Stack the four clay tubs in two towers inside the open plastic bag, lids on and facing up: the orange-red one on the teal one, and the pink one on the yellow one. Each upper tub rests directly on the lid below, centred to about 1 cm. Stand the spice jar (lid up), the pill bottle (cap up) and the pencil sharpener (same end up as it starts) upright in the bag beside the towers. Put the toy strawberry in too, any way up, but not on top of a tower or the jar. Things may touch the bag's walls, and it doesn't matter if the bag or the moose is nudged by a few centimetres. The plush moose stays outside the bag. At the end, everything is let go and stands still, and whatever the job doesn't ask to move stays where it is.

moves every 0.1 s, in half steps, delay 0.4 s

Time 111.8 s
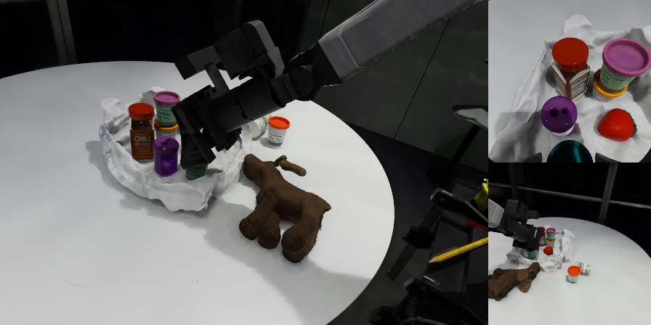C534 R488577365429564528537500593062

R517428493501500504500
R535402493497506505500
R552386496491512504500
R553394523481522508495
R551418543471532507495
R561458564462540503500
R563478568457542500500
R562484560455540500500
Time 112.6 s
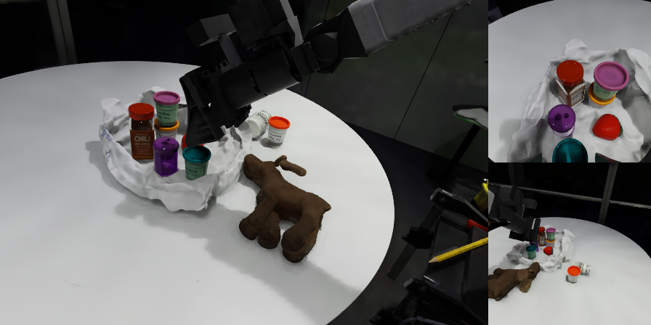C534 R489566364426561529538501593062

R555482555456538502500
R550496550456538502500
R548516548455538498500
R550520550453538499500
R550522552453538499500
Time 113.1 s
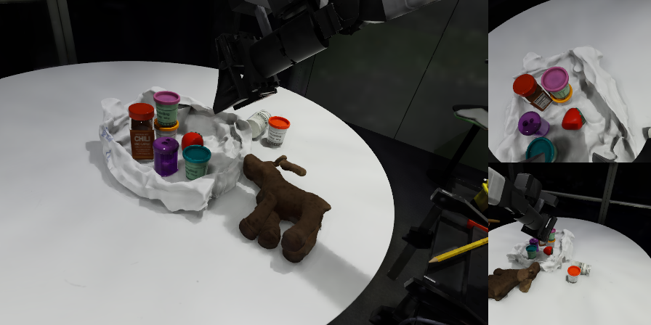C534 R501557378432564536559519579056

R555520553451540499500
R555518555451542501500
R553516553451542501500
R552516551451542501500
R552518549451542501500
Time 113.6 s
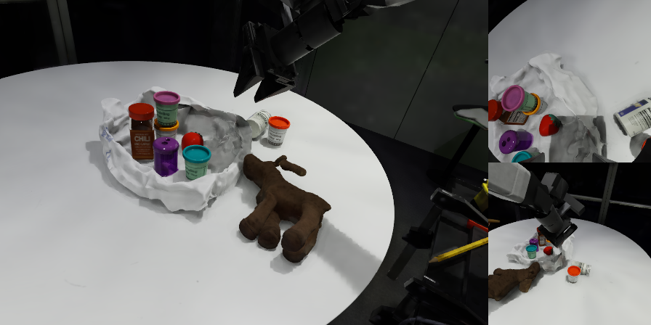C534 R510557392438570537574536556056

R554518549452542503500
R556516549452542503500
R556516549450542503500
R554514549450542503500
R554514547450542503500
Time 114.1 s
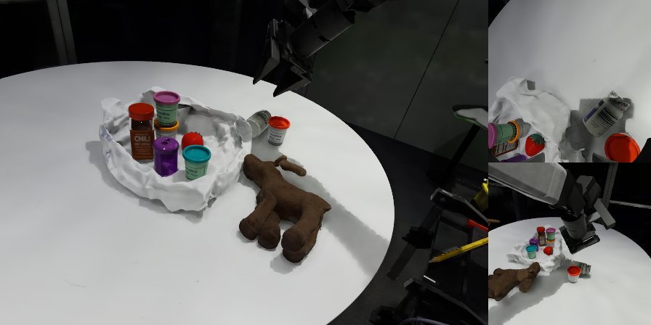C534 R520556406445575537584548526056

R550514541450540503500
R547516532452538503500
R538518519458532502500
R523532502463524499500
R508542490469518498500
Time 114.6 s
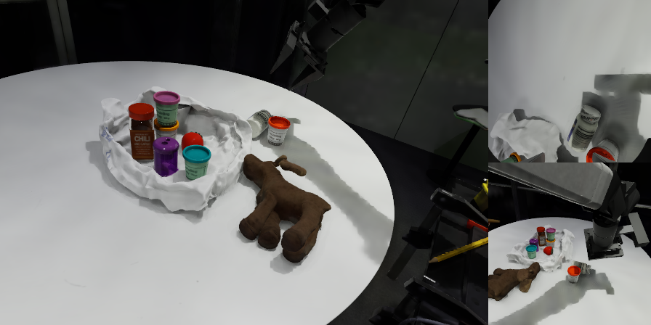C534 R530556421451580534584554494056

R500546488473514499500
R498544488477512498500
R496538491480510500500
R497534493482510499500
R495532495484508499500
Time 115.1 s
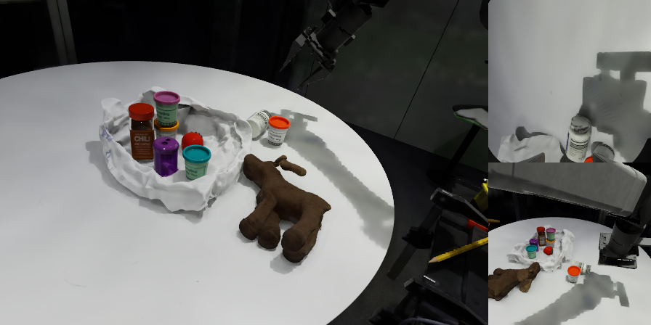C534 R536558427454584529580553472056

R495532495486508499500
R493526497486508501500
R495520495488506500500
R495516495490506500500
R495512495492504500500
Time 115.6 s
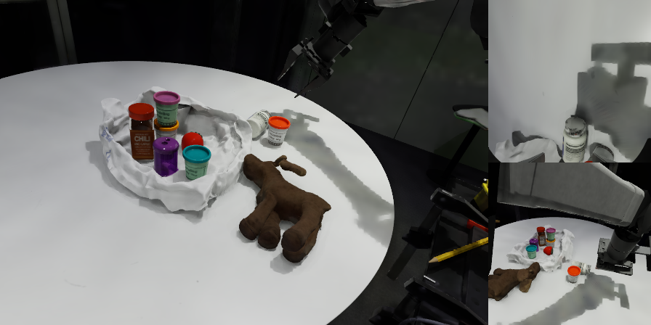C534 R536563427455586526579551466056

R497512496492504500500
R497512496492504500500
R497512494492502500500
R499508492494502499500
R500504492
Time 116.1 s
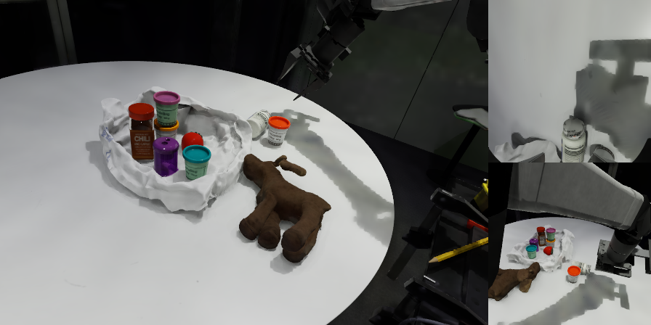C534 R535565427456586525578551463056

R499500494
R499500496
hold
hold
hold
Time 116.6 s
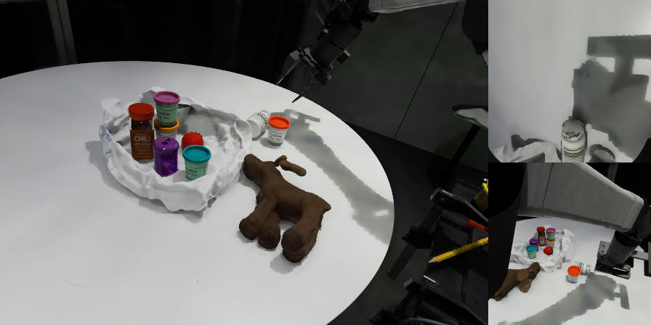C534 R535566427456587523577550460056

hold
R485510507506498501500
R468520512511498502500
R456544512511498502500
R450564515511500502500
R465560519510502500500
R473556521508504499500
R480548524510506498500
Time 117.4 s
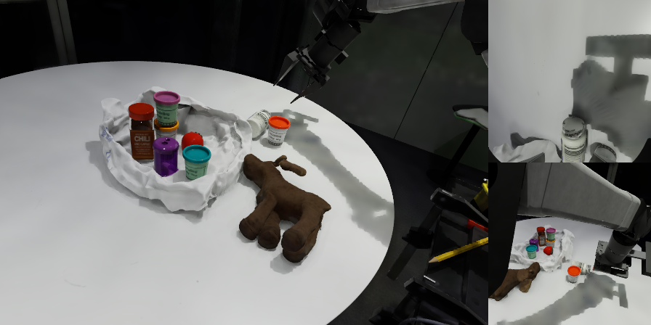C534 R533567426456587523578550461056

R480544526510506500500
R480538524510506500500
R480532522510504500500
R484528523510504500500
R488522523510504500500
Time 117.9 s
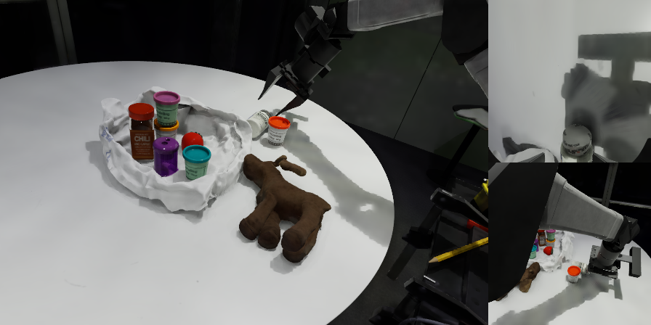C534 R526577425455587522578550463056

R496514523508506500500
R504506520506506499500
R509506515502504500500
R510508512
R510508512
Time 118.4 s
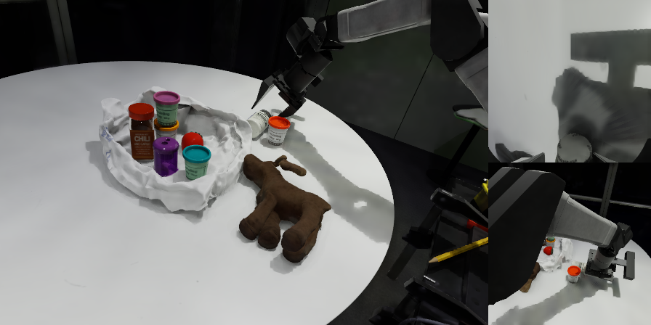C534 R523582424455587521578549462056

R510508512
R510506512
R510508512
R506506509
R506506509
R506506509
R505506507
R505506505
R503508504
R502506500
hold
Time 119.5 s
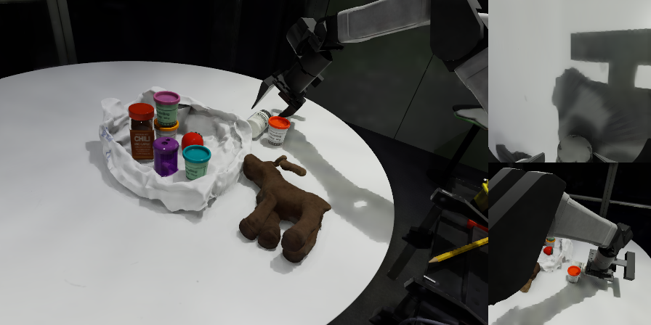C534 R523582425455587522578550462056

hold
hold
hold
hold
R500498500498500500460
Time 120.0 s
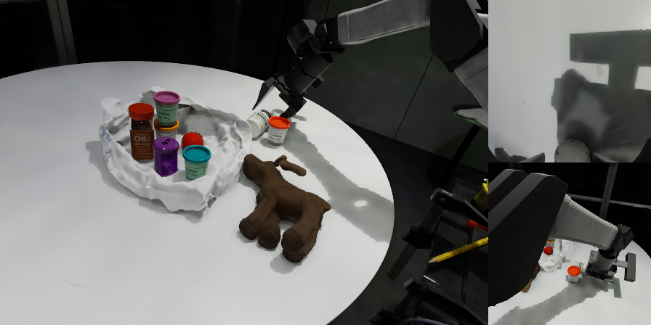C534 R524583425456587522578550461056

R500498500500500500460
R498498500500500500460
R500498498498500498465
R500498498498500498465
R500500498498500498465
R494454509507500505490
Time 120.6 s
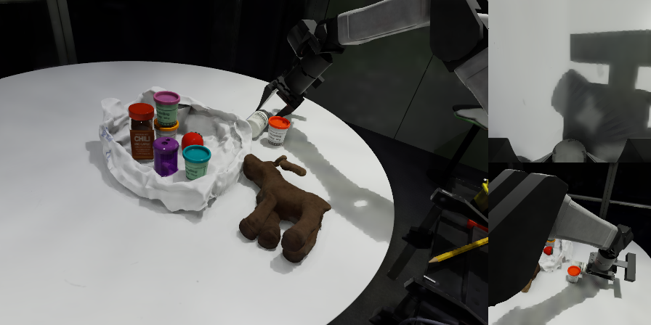C534 R524583425455587523578550461036

R487408519516500509490
R488382514521492512490
R492356510526484518490
R494330511535476522490
R494344509532478520490
R496344509537474522490
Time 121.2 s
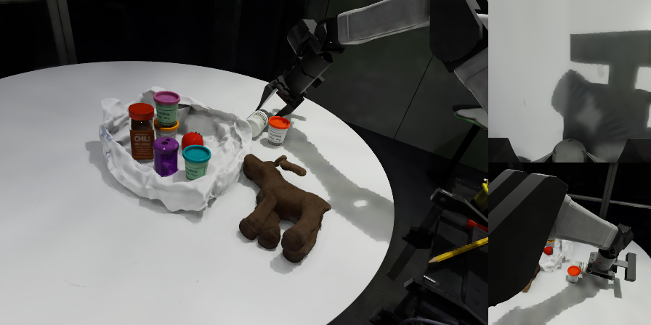C534 R524583426456587523578550462036

R496350499539468521490
R494346489542462521490
R493332483547460522490
R490356488540468519490
R489354486542466521490
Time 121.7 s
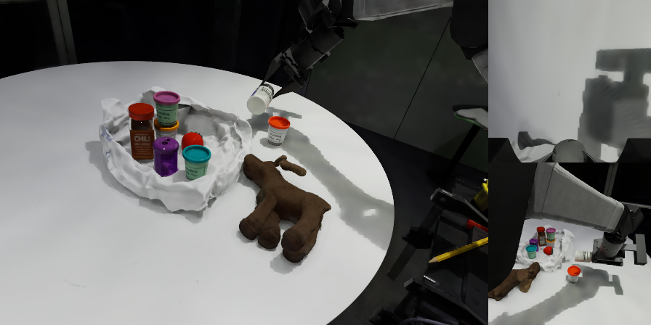C534 R524566428448580530577559476036

R489348486545466522490
R489330486549466523490
R490346490543474523490
R489334484547472524490
R488326478551468523490
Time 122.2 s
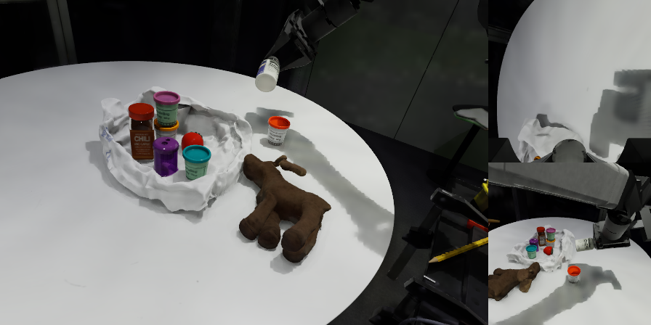C534 R523549427438571533576566501036

R488348480544472520490
R484352458547468522490
R479360433546462520490
R475362411551460521490
R466364396555458524490
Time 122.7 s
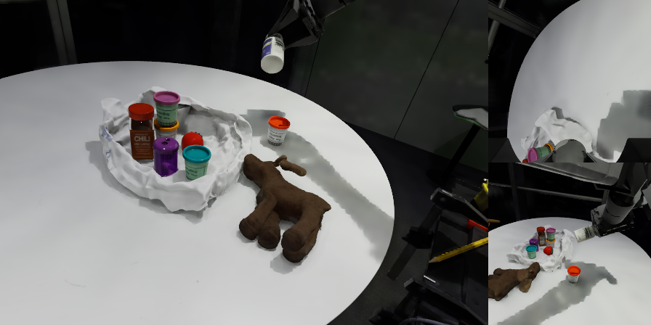C534 R522535425429562534570568523036

R461382389556460526490
R460394394556462526490
R469410420549470523490
R470422424551474525490
R471430420553474525490
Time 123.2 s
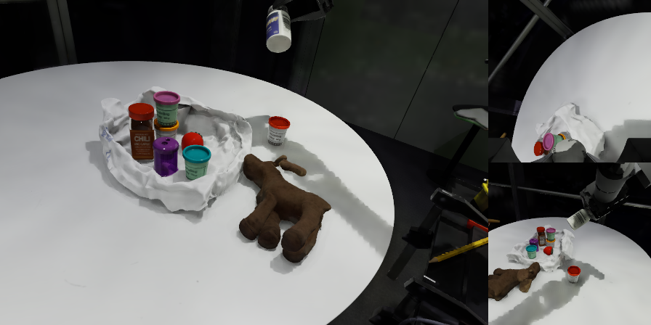C534 R520521415420550532560565547036

R476436427547478522490
R472434426551478525490
R472434424554480529490
R479440433550484527490
R475448431550482527490
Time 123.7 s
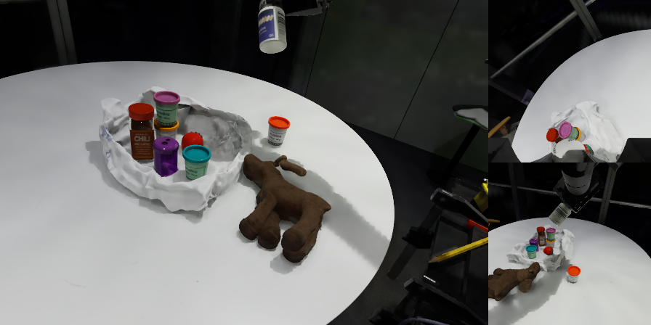C534 R514517399412539527546557568036

R474456436555482531490
R481458444548484528490
R481474453543486524490
R479484465541486525490
R482492469539488523490
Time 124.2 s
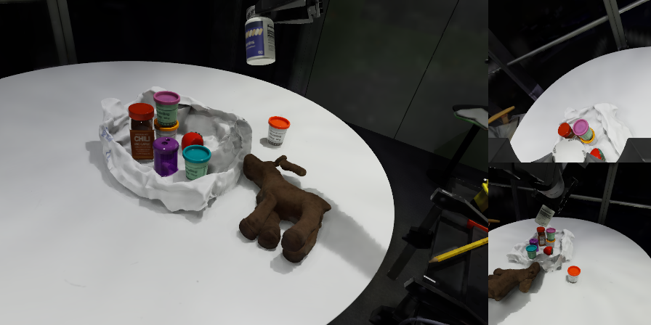C534 R509519385406527522533545583036

R483508464539484523490
R481518465541482523490
R482522471539482521490
R481534475541480523490
R481530477546478526490
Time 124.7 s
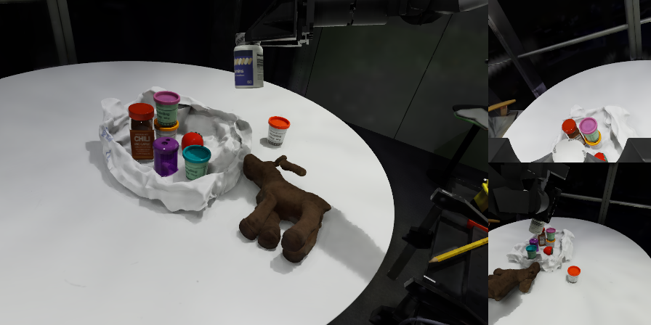C534 R506527377403519517523533592036

R482518479544480526490
R482506481539482523490
R483488485533486522490
R485482486528488521490
R489488486523490516490
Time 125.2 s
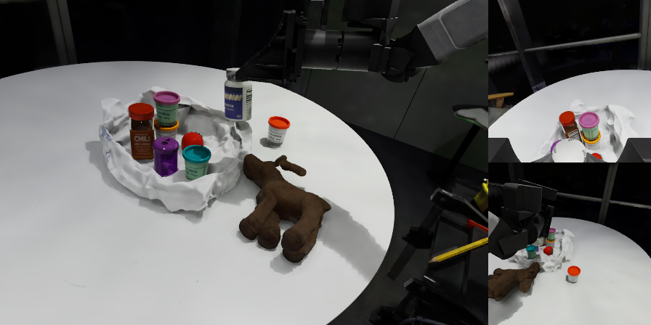C534 R504542375402512513515519597036

R491494483519490513490
R493492483516490511490
R493492483514490510490
R494492481514490508490
R495494483514490508490
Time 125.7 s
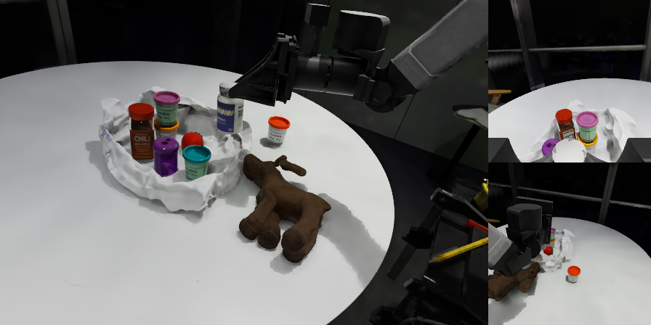C534 R501548375401505511511508599036

R495492483514490508490
R494488481512490508490
R496482480510490508490
R496476480510492508490
R496476480510492508490
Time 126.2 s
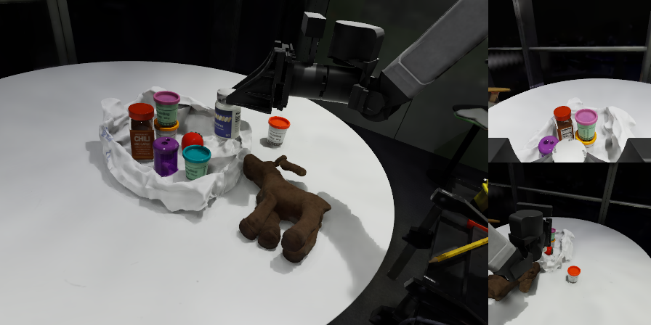C534 R501551376401504510510506599036

R497478482510492508490
R497478482510492508490
R497482482507492507490
R500486488505494505490
R501490494
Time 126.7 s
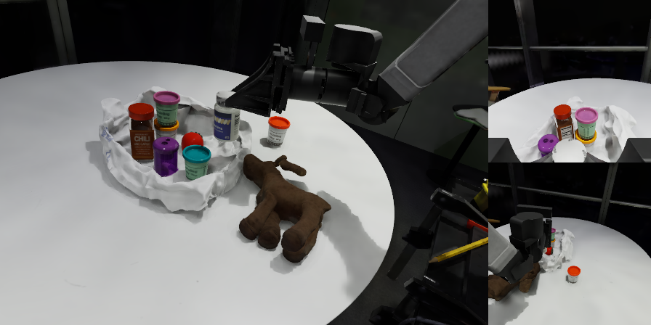C534 R500552376401504509510505599036

R502492498
R500494500
R500494502
R500496502
R500496502
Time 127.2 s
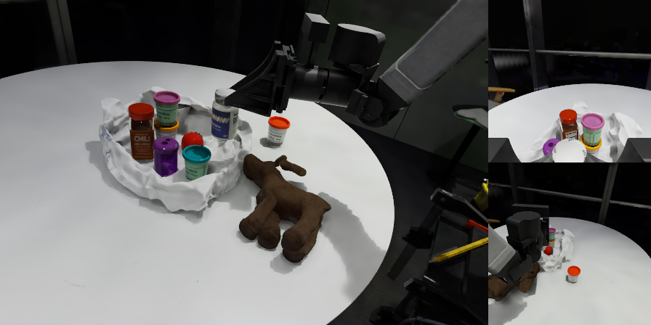C534 R500550373400500506506502600036

R500496502
R500496502
R500496502
R500496502
R500496502
R500496502
R500496502
R500496502
R500496502
R500496502
hold
R488490514505508505490
R475486527508514513490
R465514531508518513490
R456542535508522513490
R462574527503524506490
R474584523500524502490
R484552521501518504490
R486534521503514507490
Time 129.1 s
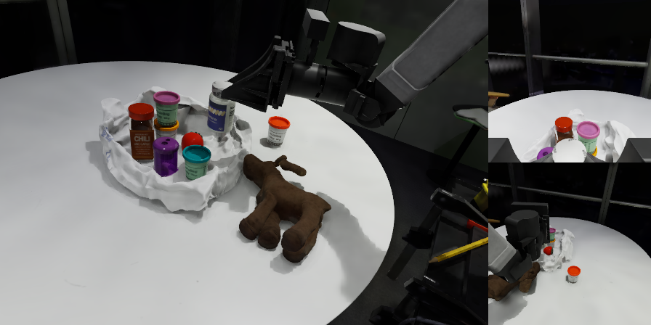C534 R497548375401495509510498600036

R486526521506510509490
R487524517505508507490
R493532505500504500490
R498534498
R499536496497502496490
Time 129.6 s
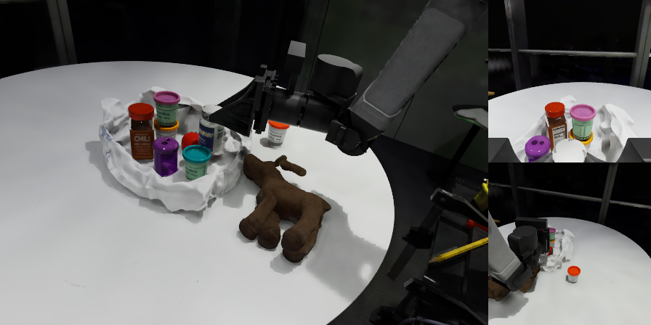C534 R494560377402496518518499598036

R501542494497500494490
R502548491494500491490
R504554489494500489490
R508558486492500487490
R508560486492500487490
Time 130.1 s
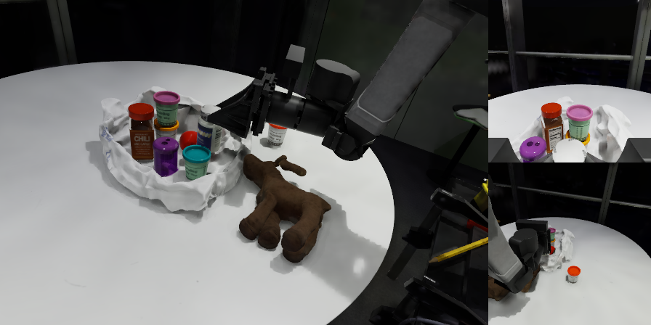C534 R494561378402494520520499598036

R506558489492500487490
R504552491494500489490
R504552491494500489490
R504552491494500489490
R504552491494500489490
R505548493494500491490
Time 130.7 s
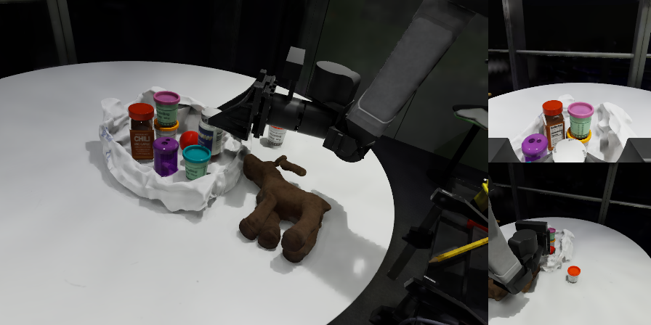C534 R494562378402495519519499598036

R503534495495500493490
R502516500
hold
hold
hold
R498498502500500500517
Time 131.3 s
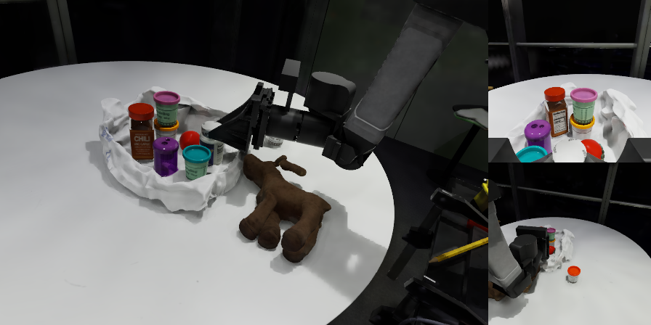C534 R495568376402500519519501598036

R498498502500500500517
R498498502500500500516
hold
hold
hold
hold
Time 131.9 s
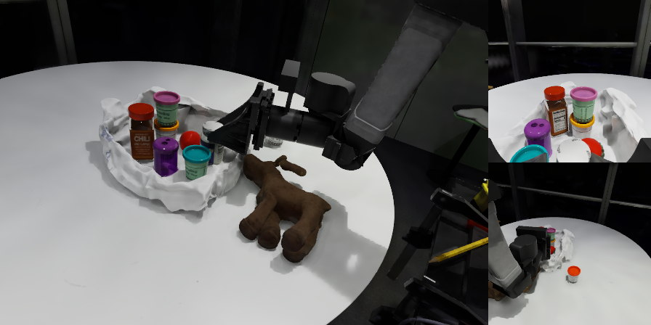C534 R495569376402500519519501598052

hold
R502462502503500506500
R505426503506500509500
R523400506505502505500
R544380508505504503500
R566408518500508492522
R584454533494514479522
R584500533489514472512
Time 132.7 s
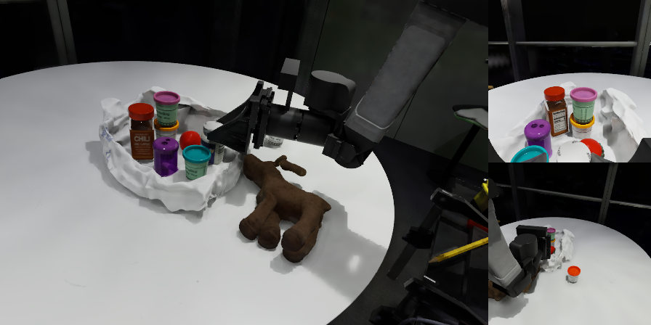C534 R495566376402501519519501598051

R583524531483512464500
R583528531483512464500
R579520530486512466500
R580510534488512470500
R578504538489514472500
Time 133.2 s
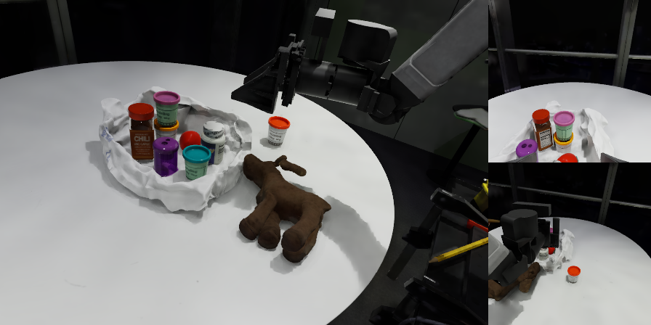C534 R506549382404504527527499596074

R568498538491512475500
R569494540493514475500
R572492539493514473500
R572492537493514475500
R576508539491516471500
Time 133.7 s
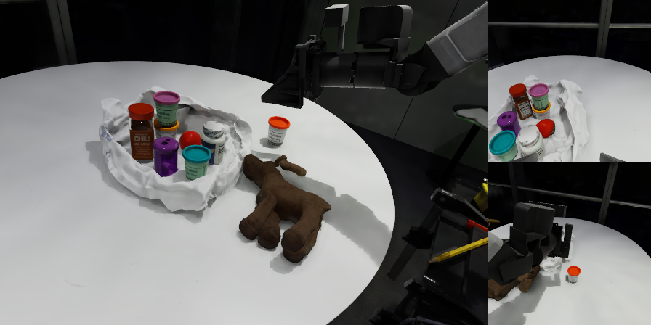C534 R521552391410525536538501593074

R574520535489516472500
R564526529489514474500
R540532519490510479500
R518534509493506485500
R505538505494502489500
